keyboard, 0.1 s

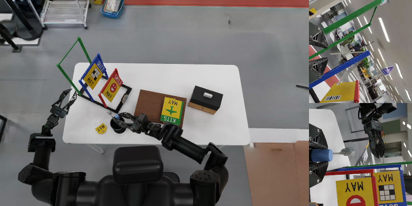R -193 1172 379, -89 23 40, 43 11 90, 24. L -454 1099 514, 47 -10 88, 79 49 -37, 20. Camera 1315, 2 93 37, 100 -2 0

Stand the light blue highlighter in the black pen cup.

R> f3 x10
